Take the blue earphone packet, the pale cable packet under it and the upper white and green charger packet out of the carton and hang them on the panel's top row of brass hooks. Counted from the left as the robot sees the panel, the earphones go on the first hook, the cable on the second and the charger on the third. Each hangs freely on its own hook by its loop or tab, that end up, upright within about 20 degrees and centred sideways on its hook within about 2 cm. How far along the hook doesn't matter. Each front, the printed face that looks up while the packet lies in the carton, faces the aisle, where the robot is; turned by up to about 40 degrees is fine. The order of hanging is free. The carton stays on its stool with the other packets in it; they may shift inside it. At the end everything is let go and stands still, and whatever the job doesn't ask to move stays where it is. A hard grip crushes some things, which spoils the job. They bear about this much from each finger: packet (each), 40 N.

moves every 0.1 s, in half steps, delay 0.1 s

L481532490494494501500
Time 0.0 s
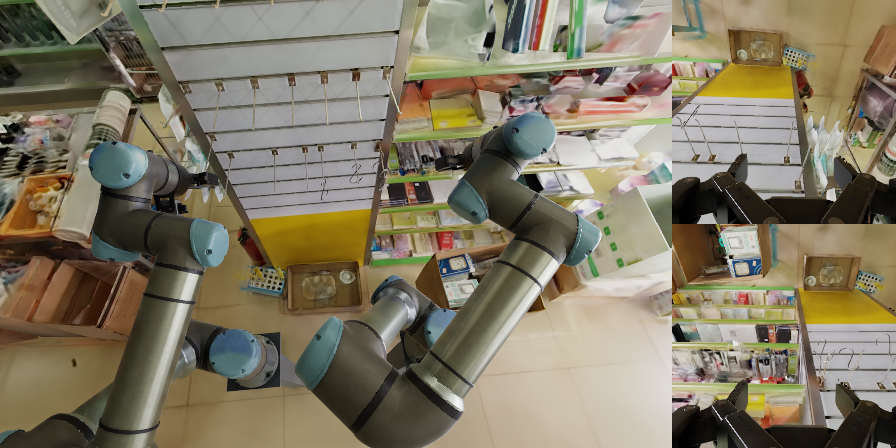C561 R576667385498587550400502493088 L407668371494587548401500488087

L434610460477480504500
L377708408459464506500
L404662423468472502500
L400684382462466500500
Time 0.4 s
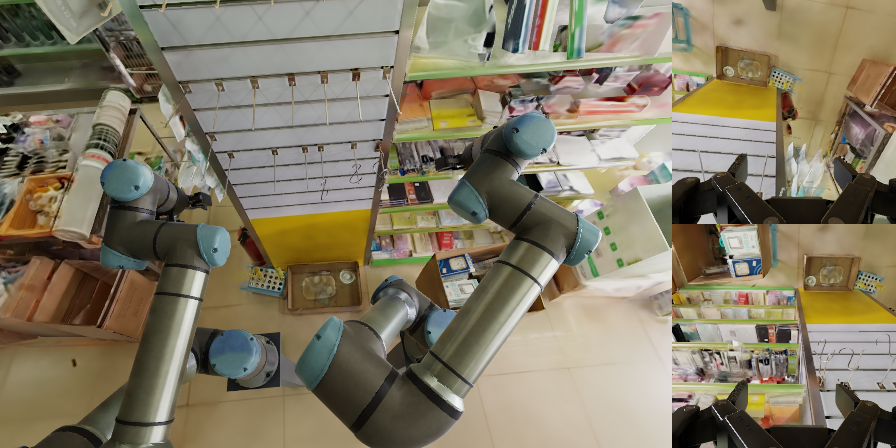C561 R576667385498587550400502493088 L394691361487594533403495475087

L405706340456460495500
L419678358462466498500
L454634372470474495500
L474590405478482496500
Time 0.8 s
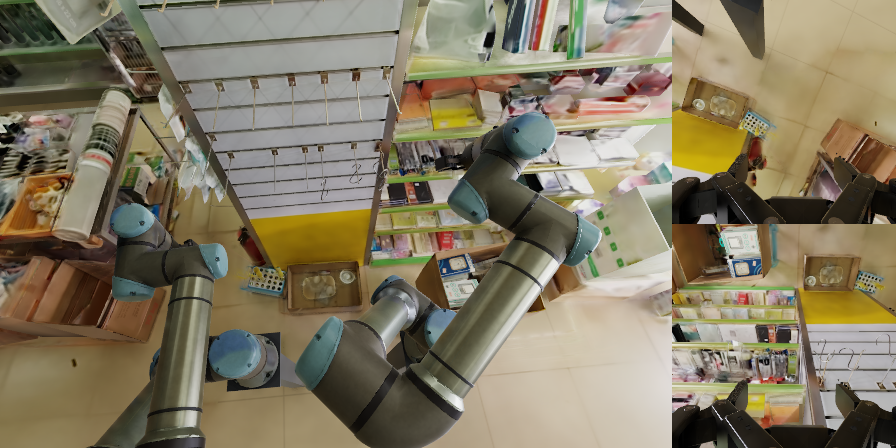C561 R576667385498587550400502493088 L379722338484598508410489458087

L479574421482484496500
L496516483
hold
hold
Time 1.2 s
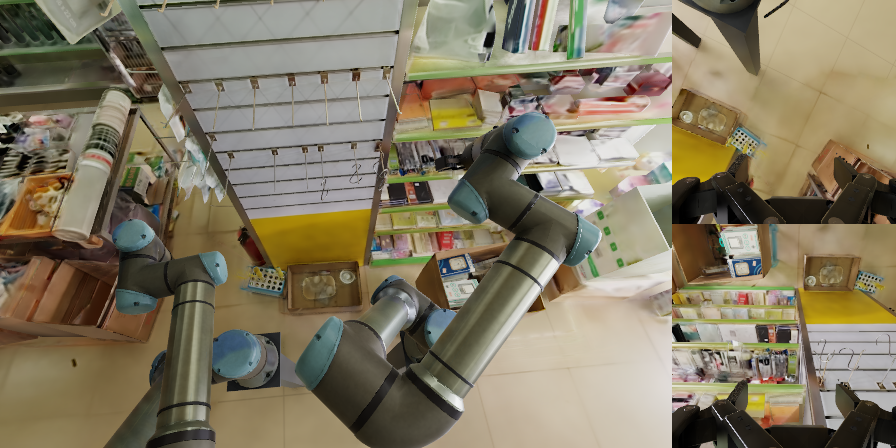C561 R576667385498587550400502493088 L376733326486599497413486452087

hold
R500498500500500500460
R500498500500500500460
R500498500500500500460
R500500500500500500460
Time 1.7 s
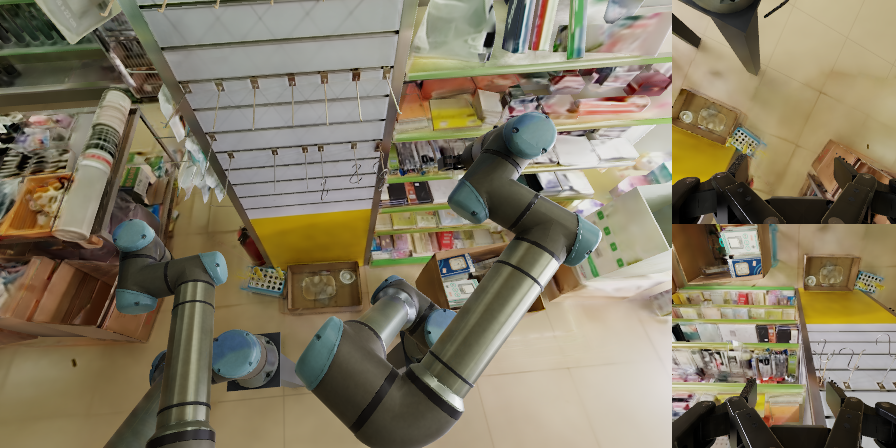C561 R576667385498587550400502493064 L376733326486599497413486452087

R500500500500500500470
R500500500500500500480
R500500500500500500491
hold
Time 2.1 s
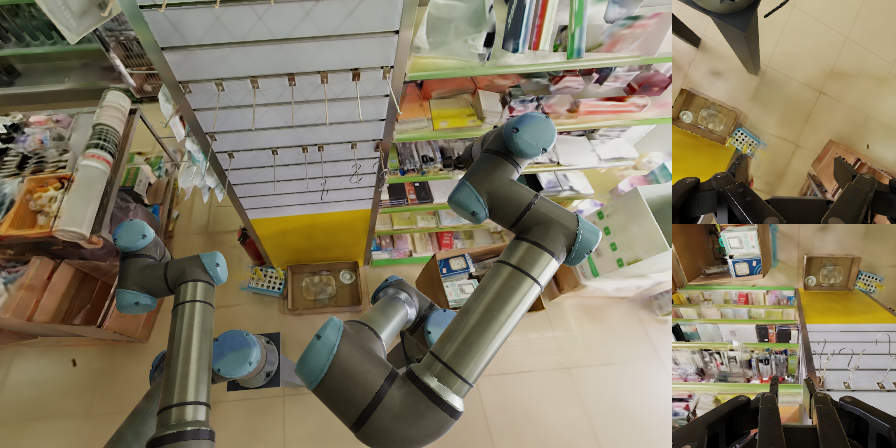C561 R576667385498587550400502493027 L376733326486599497413486452087

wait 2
R509508507498498500500
R535532526496494496500
R573572550493486491500
R605618568487480489500
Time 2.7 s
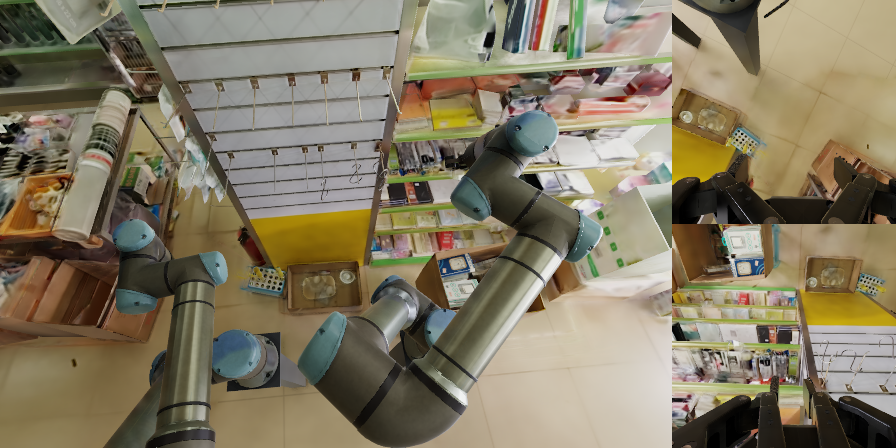C561 R580670387498587548401503490027 L376733326486599497413486452087

R627658574483472488500
R637694570481468486500
R637726554479462486500
R623748532479460488500
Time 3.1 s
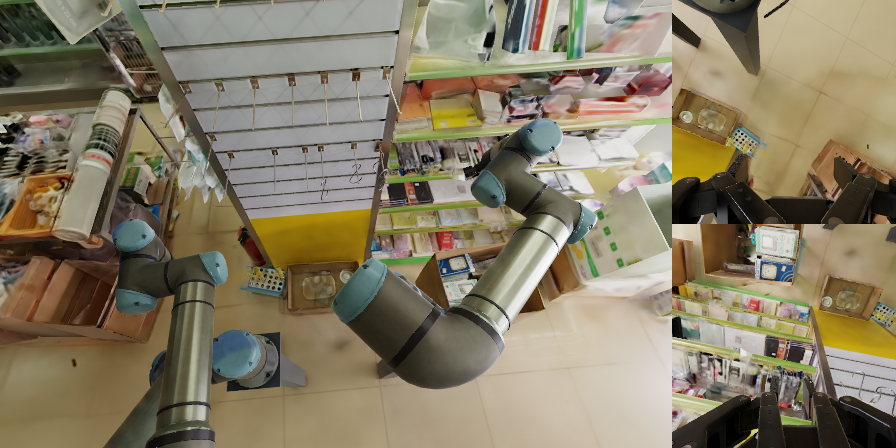C561 R603700401498592539405510472027 L376733326486599497413486452087

R604756508479458490500
R580752485481460492500
R556736466481460494500
R533708453482464496500
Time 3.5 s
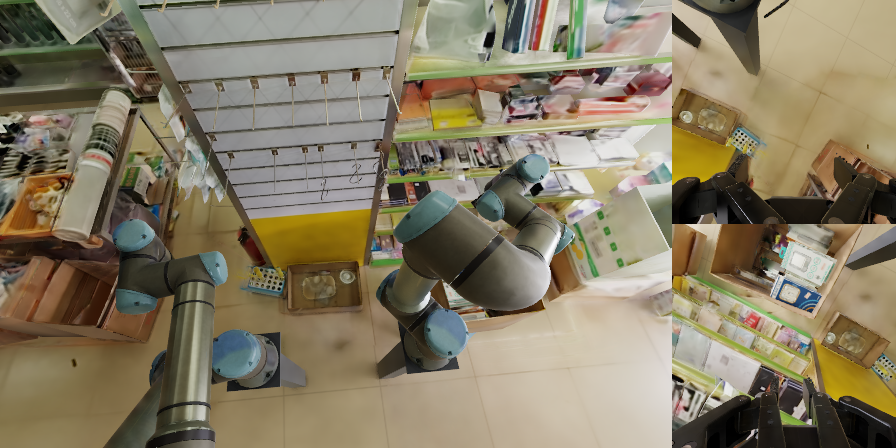C561 R622746402496596526416511446027 L376733326486599497413486452087

R515670451486470498500
R505626456490478499500
R501578472494486501500
R500534486498492500500
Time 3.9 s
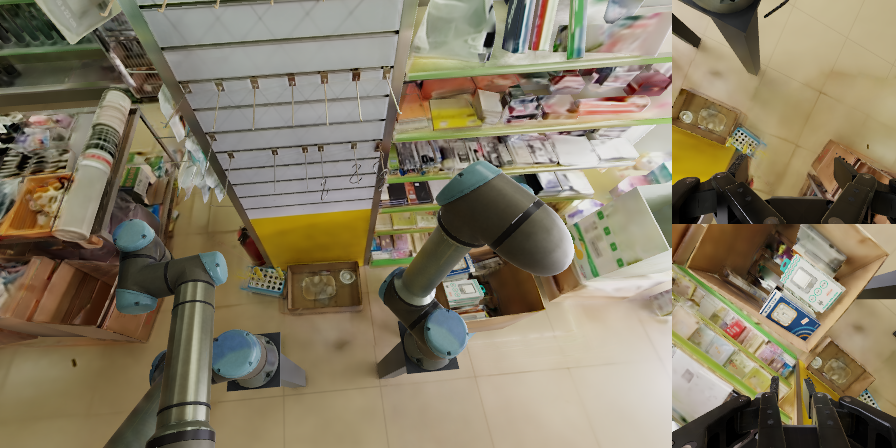C561 R625776394493598517427507431027 L376733326486599497413486452087

R498510496
hold
hold
hold
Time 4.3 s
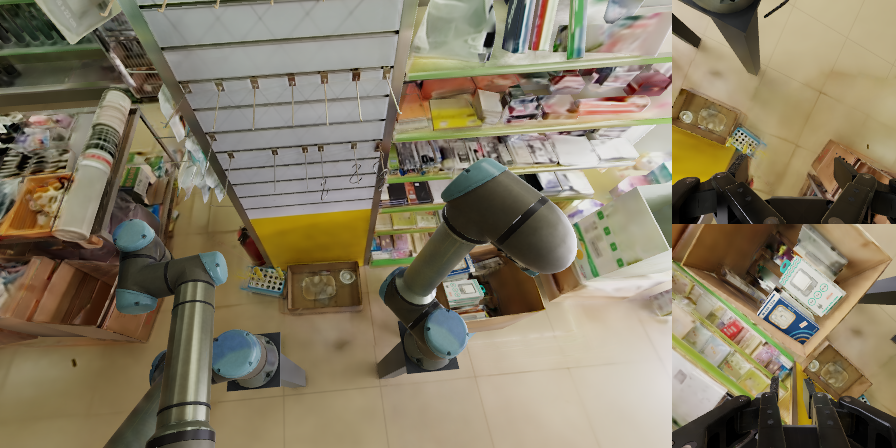C561 R625778393493598516429507430027 L376733326486599497413486452087

R504506500
R519520508500492496500
R541544515501482490500
R562568523502470484500
R574590524502464480500
R582610523502456478500
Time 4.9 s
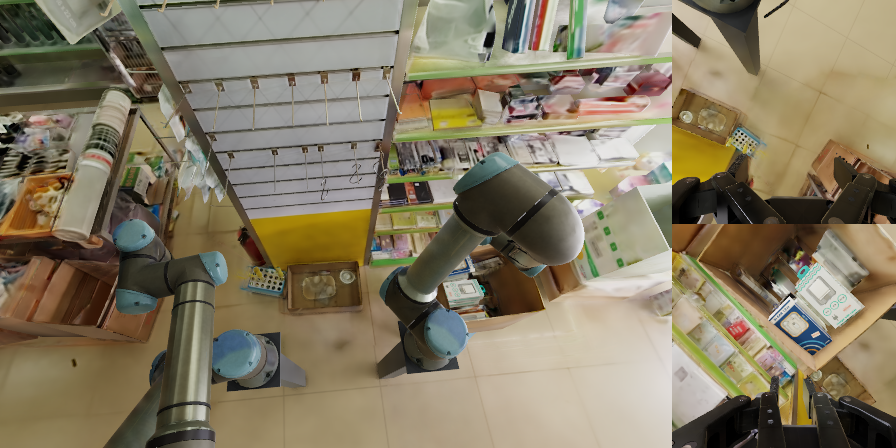C561 R633787396498599517440512421027 L376733326486599497413486452087

R583626517501452474500
R577640511499450474500
R568648502497450472500
R557650492495450471500
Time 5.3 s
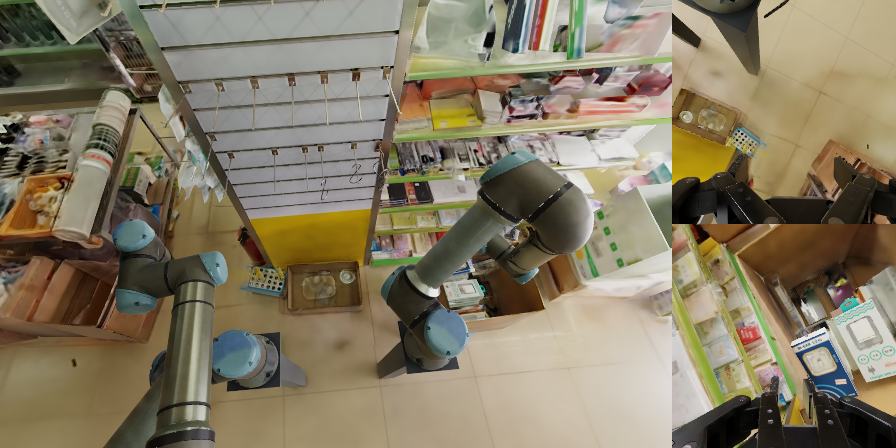C561 R646807399507598518465519408027 L376733326486599497413486452087

R544646485493450471500
R531636477493454475500
R519622474492460479500
R509602473492468481500
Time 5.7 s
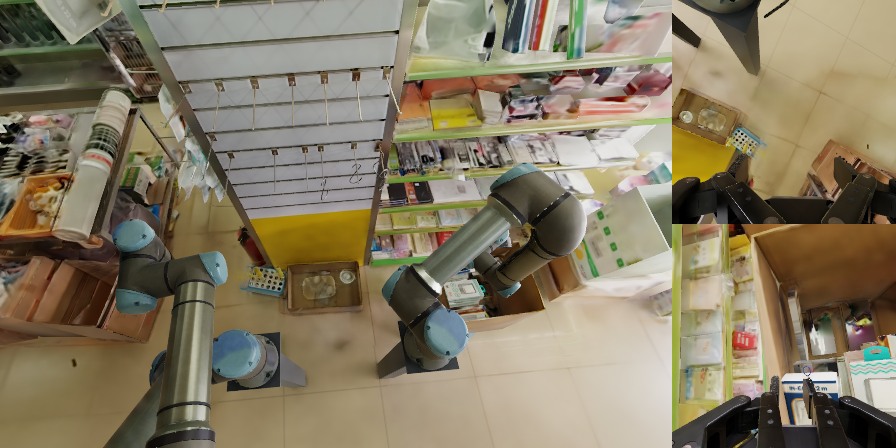C561 R655837397520596519502519402027 L376733326486599497413486452087

R502576478494476485500
R502546484497486492500
R501520492498494496500
R500506498
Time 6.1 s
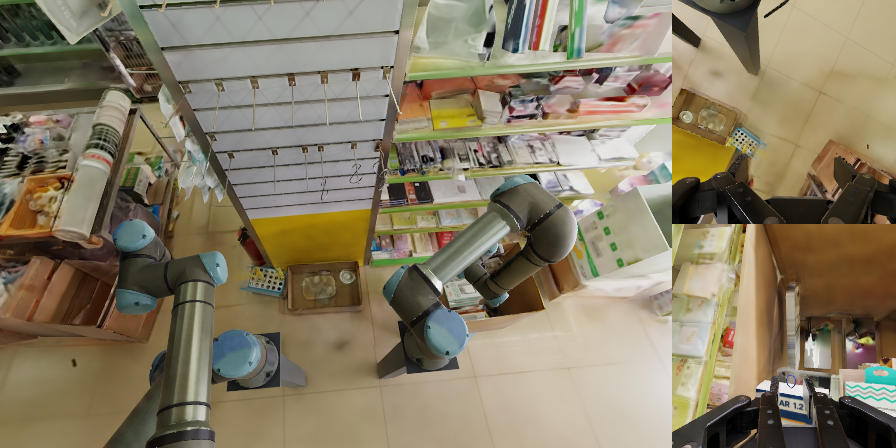C561 R656849393525595519518515403027 L376733326486599497413486452087

hold
hold
hold
R502508500
R506516503
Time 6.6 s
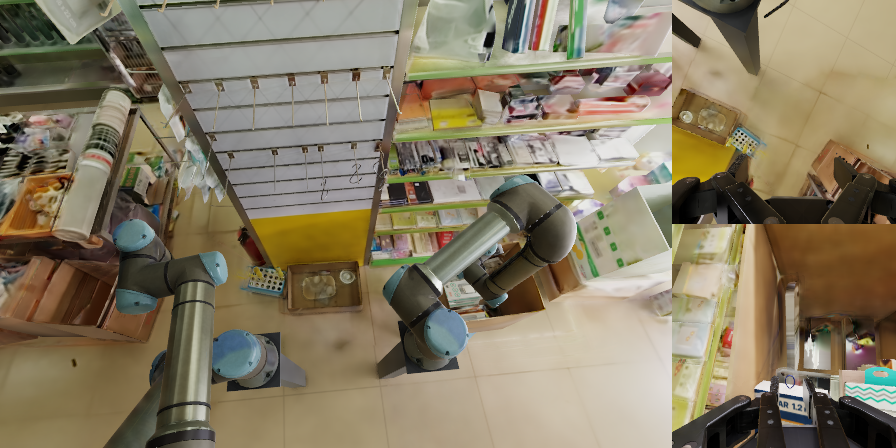C561 R656850393525595519518515403027 L376733326486599497413486452087

R506516503
R506516503
R504518502
R504516502
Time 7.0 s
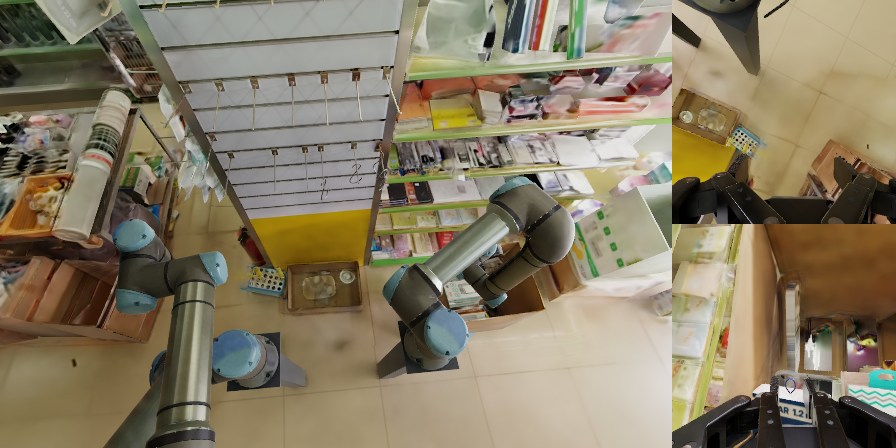C561 R657852393526595519518515403027 L376733326486599497413486452087

R504516502
R504516502
R504516502
R504516502
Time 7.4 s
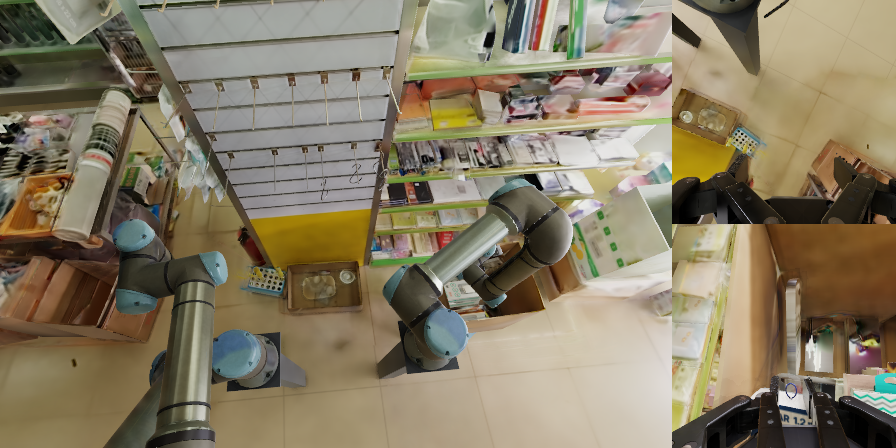C561 R658856394526595519518515403027 L376733326486599497413486452087

R504516502
R504516502
R502510500
R500504500500500500473
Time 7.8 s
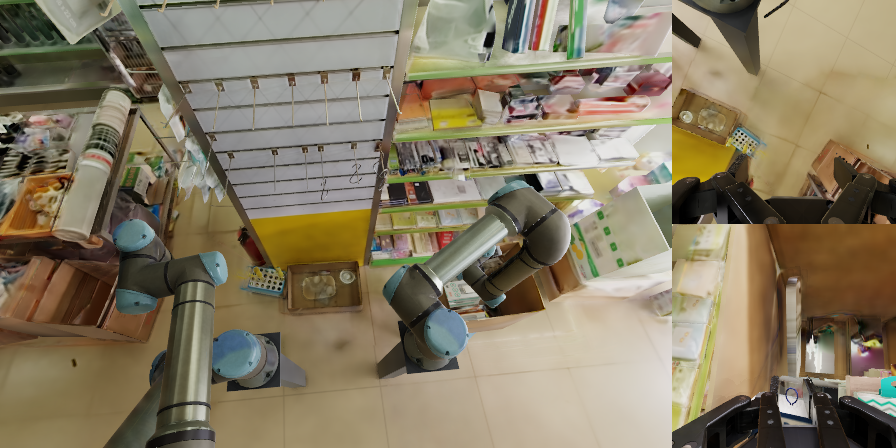C561 R658858395526595519518515403027 L376733326486599497413486452087

R498502498500500500473
R500500500500500500473
R500500500500500500483
R500500500500500502483
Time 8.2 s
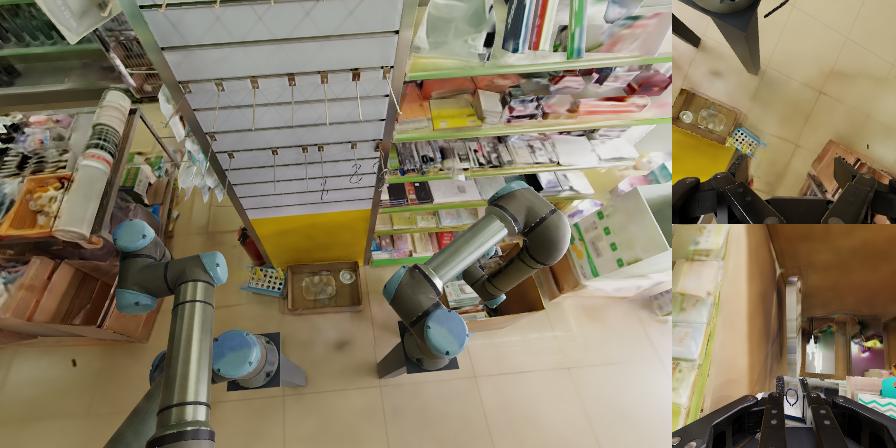C561 R659859395526595519518515403016 L376733326486599497413486452087

R500500500500500502483
hold
hold
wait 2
R504492498
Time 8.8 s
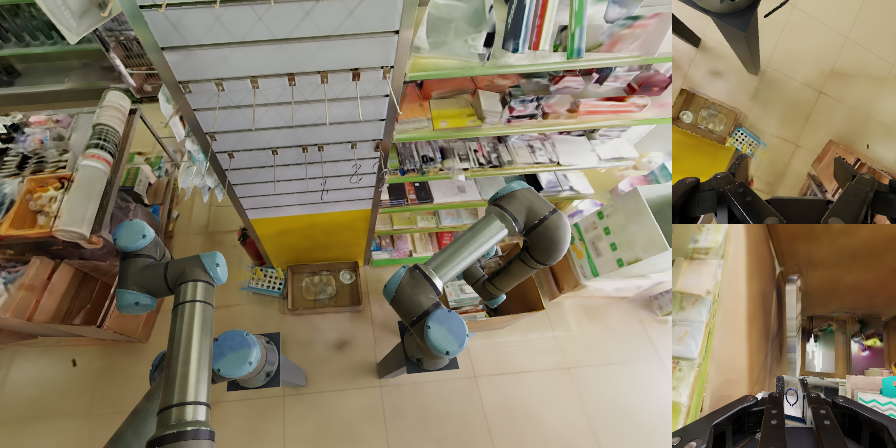C561 R658859395525595519518515403016 L376733326486599497413486452087

R508486497
R511480495
R511480495500498500490
R510480497
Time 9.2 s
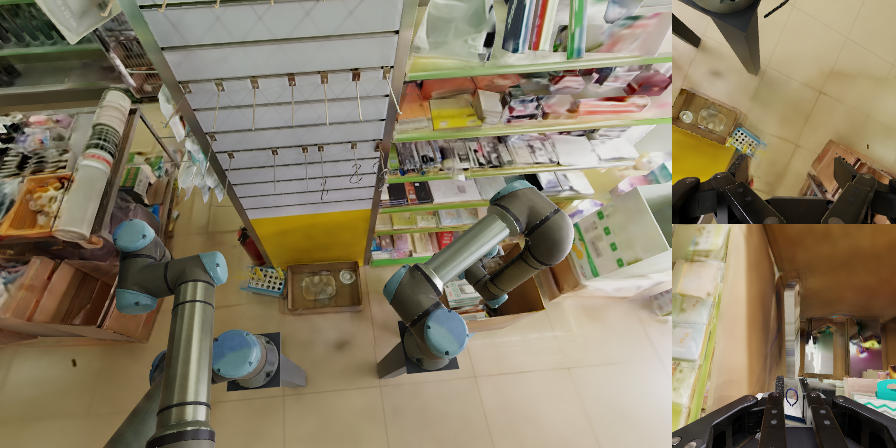C561 R660857394525595519518515403016 L376733326486599497413486452087

R510482497500496500490
R506488499
R502494498
hold
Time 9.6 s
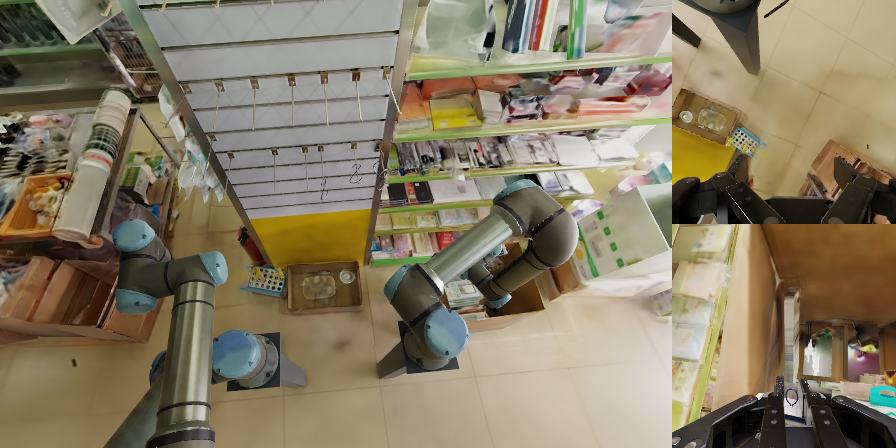C561 R661854393525595519520514403016 L376733326486599497413486452087

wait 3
R511464495500498498490
R519430490500496498490
R519394490
R511384495500496502490
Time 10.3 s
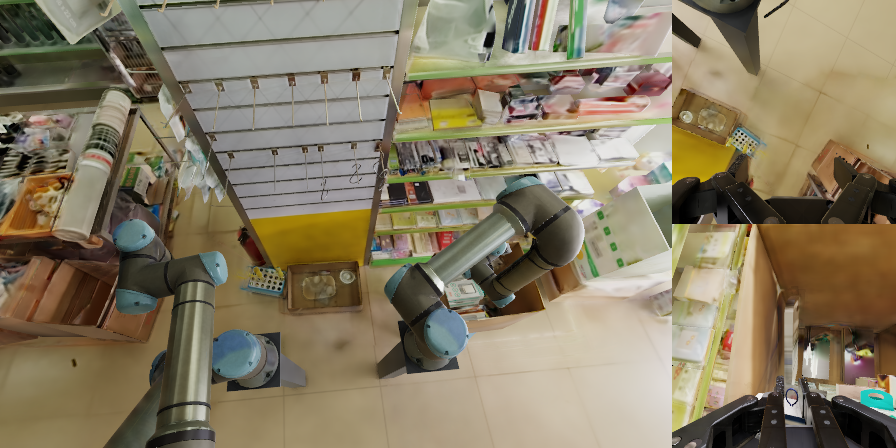C561 R663846392525595520521514403016 L376733326486599497413486452087

R504374498
R500372498
R486378500500498500490
R472382501
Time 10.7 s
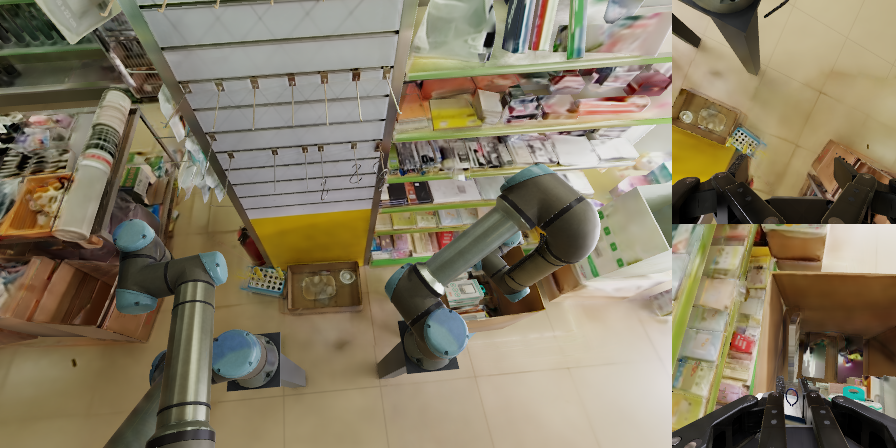C561 R664823392524595520523515404016 L376733326486599497413486452087

R447392502
R431398502502500500490
R417406503
R411408504504500500490
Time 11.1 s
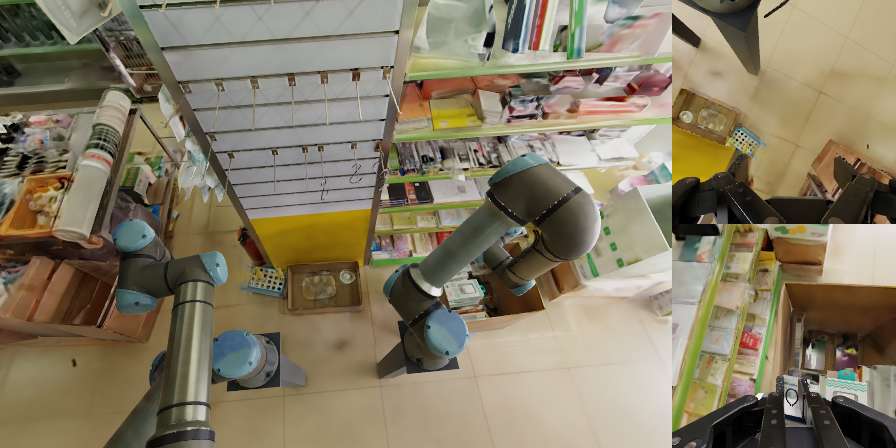C561 R654803392524595521523515404016 L376733326486599497413486452087

R407410504
R405410503
R405410503
R405410503502500500490
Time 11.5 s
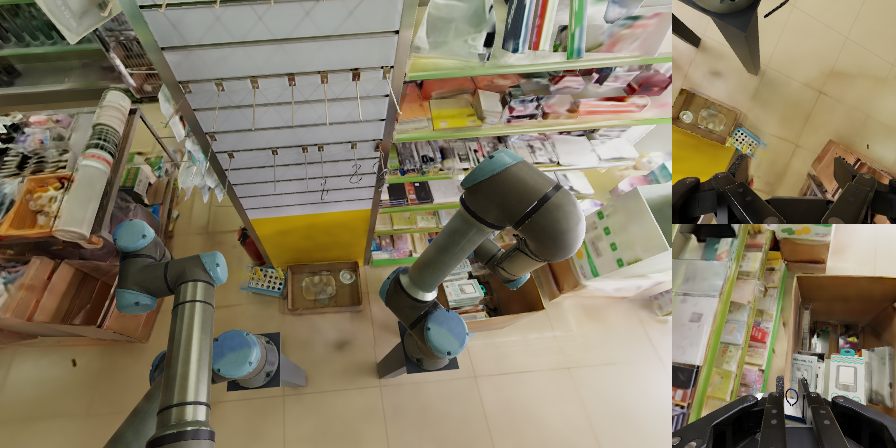C561 R637786393523595522523517404016 L376733326486599497413486452087

R407410504
R407410504504500502490
R407408504
R405410503504498500490
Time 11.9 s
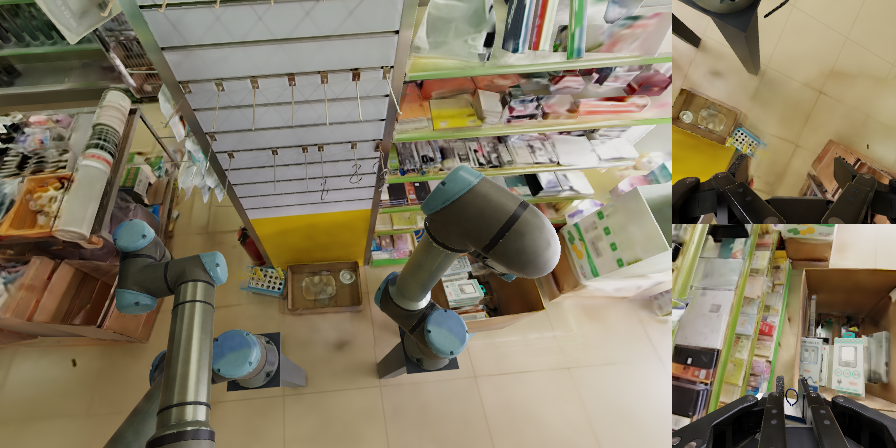C561 R620769394523594524523519405016 L376733326486599497413486452087

R405410503
R405412501504496498490
R405410501504496498490
R405410501506494497490
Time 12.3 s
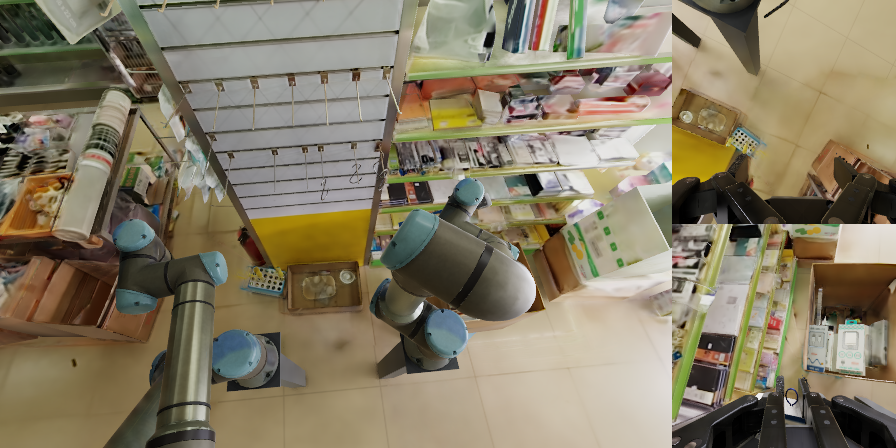C561 R602752394523594527525521405016 L376733326486599497413486452087

R405410501508492497490
R405410500508490497490
R405410500509488495490
R403410499509488495490
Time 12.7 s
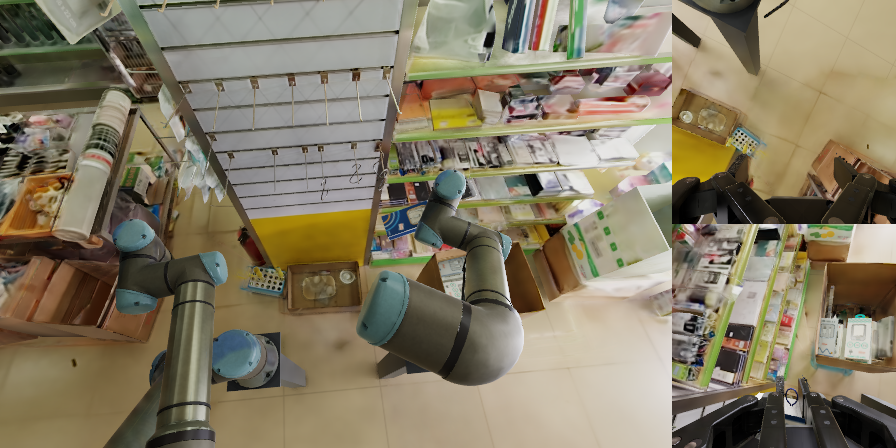C561 R584736394523592532530525408016 L376733326486599497413486452087

R404412497511486493490
R404412497513486493490
R404412497513484491490
R402412497513482493490
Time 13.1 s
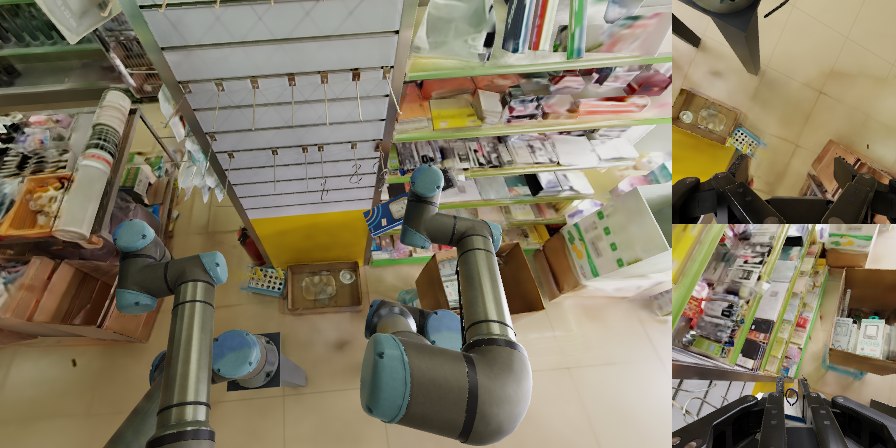C561 R566719393523588541539530413016 L376733326486599497413486452087

R400414495515480492490
R400414493515480492490
R400414493517478490490
R402412493515478490490
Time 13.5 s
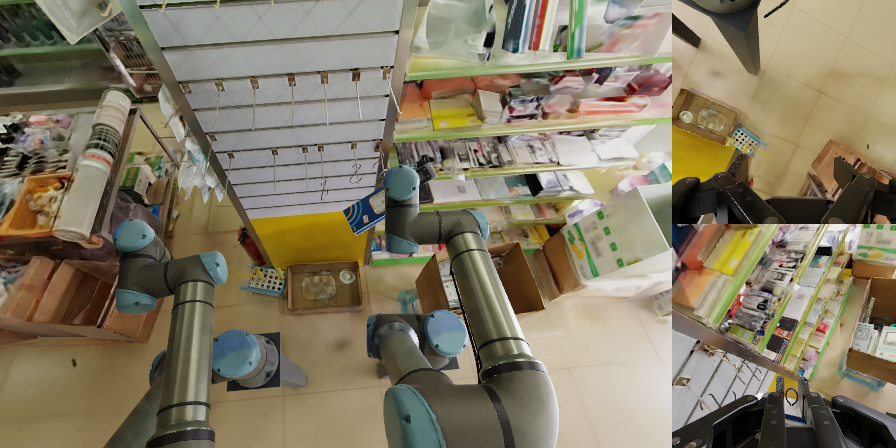C561 R550705392522583551550535421016 L376733326486599497413486452087

R400414493517476490490
R400414493517478490490
R400416493517476490490
R400414493517478490490
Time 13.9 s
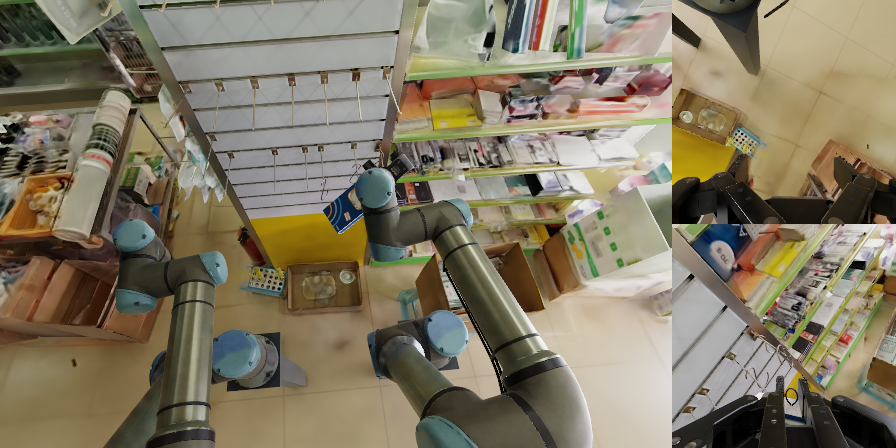C561 R530687391518575564565539435016 L376733326486599497413486452087

R398414495517476490490
R398414495517478490490
R398414497515476490490
R398416497515478490490
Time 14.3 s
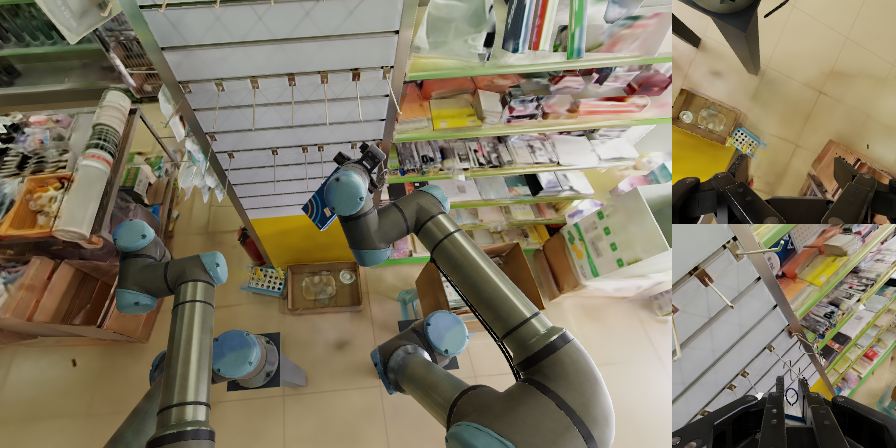C561 R511672389513566574576541450016 L376733326486599497413486452087

R398418499517476490490
R398418499517478490490
R397418501517478490490
R395418500517478490490
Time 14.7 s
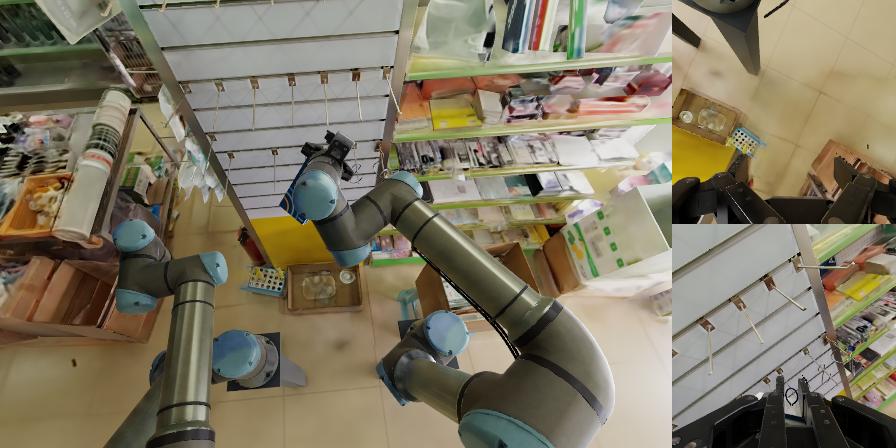C561 R495658389506559581584541464016 L376733326486599497413486452087

R395420502517476490490
R393420504515478490490
R393420506515478490490
R392422508517478490490
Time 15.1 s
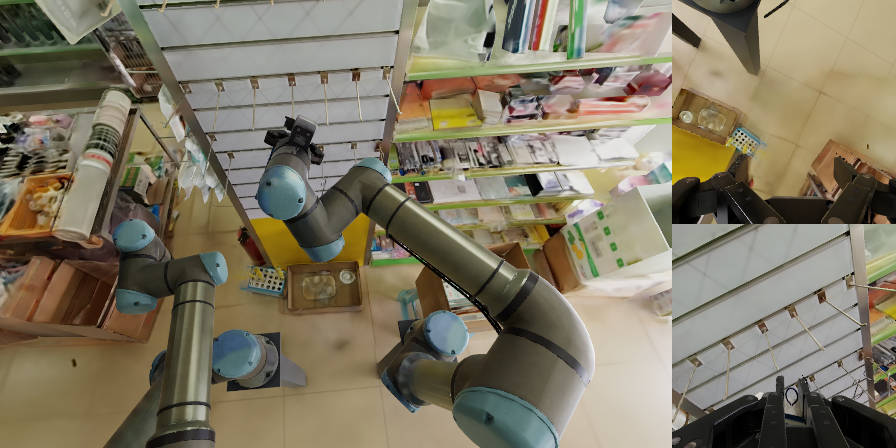C561 R473641389496548587591538483016 L376733326486599497413486452087

R392422508517478490490
R392424510517478490490
R392424512515478490490
R392426514515478490490
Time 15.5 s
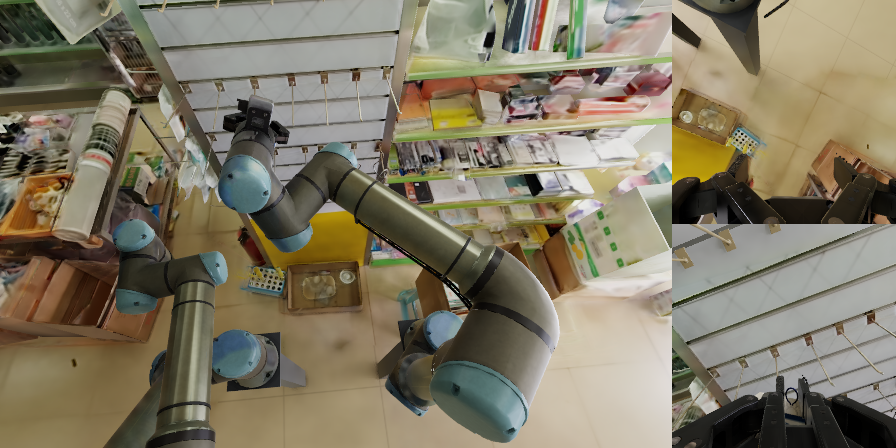C561 R453626391486539591595533500016 L376733326486599497413486452087

R390426514515478490490
R390426514517478490490
R390426514517478490490
R388426514515478490490
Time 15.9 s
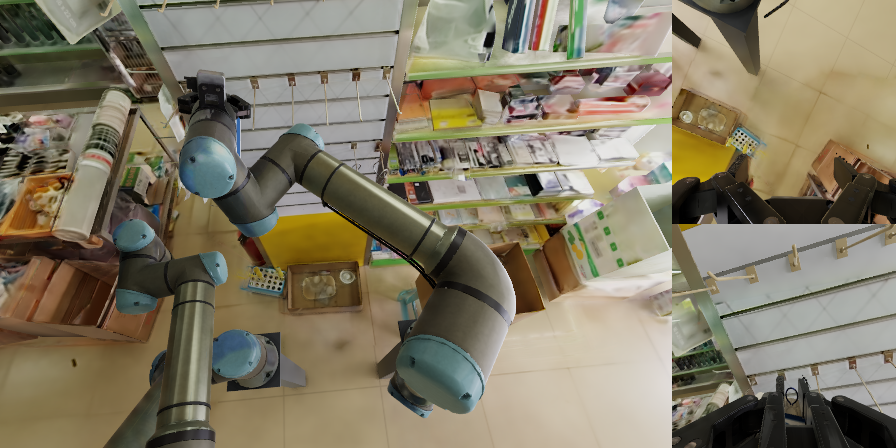C561 R433612393476531592595525517016 L376733326486599497413486452087

R388428514515478490490
R388430514515478490490
R390430516515478490490
R390430514515478490490
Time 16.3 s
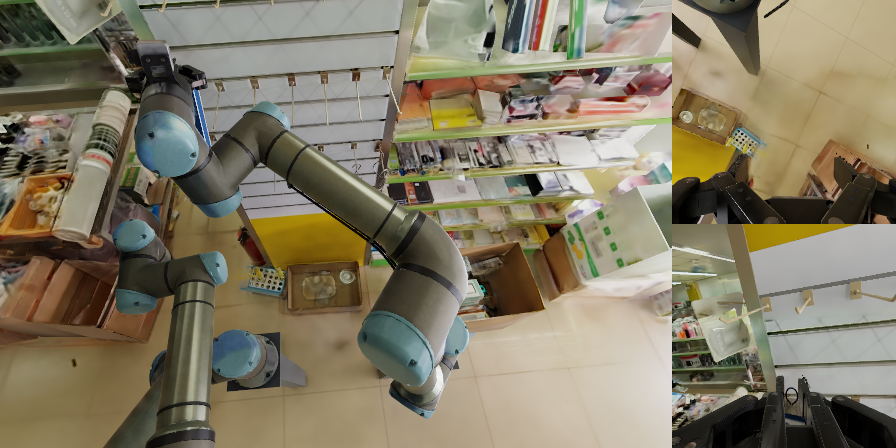C561 R416600396466524591593518531016 L376733326486599497413486452087

R390430514515478490490
R388430514515478490490
R428458510511486493490
R467488504504494496490
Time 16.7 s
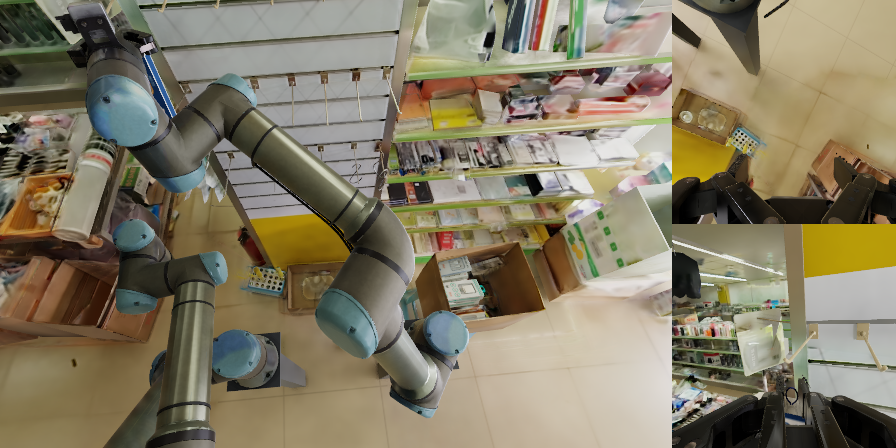C561 R394584399453517587588508546016 L376733326486599497413486452087

R496508500
hold
hold
hold
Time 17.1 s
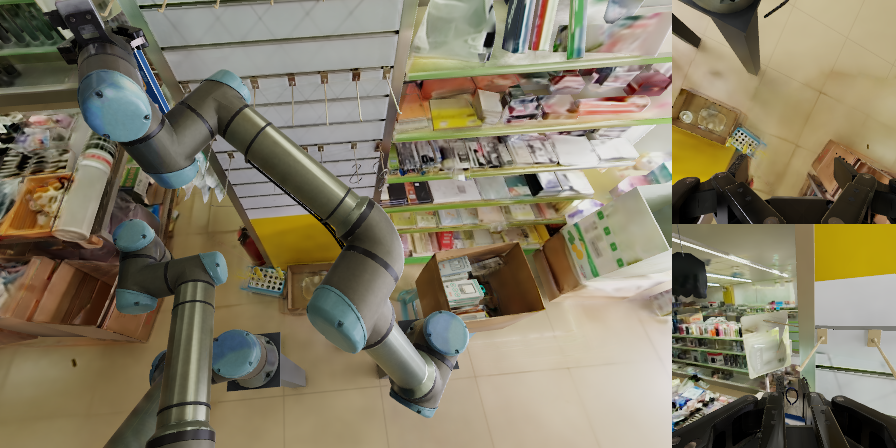C561 R392584399452516586588506547016 L376733326486599497413486452087

R497496506
R496492514
R496488518
R496490518498500498490
R496488518
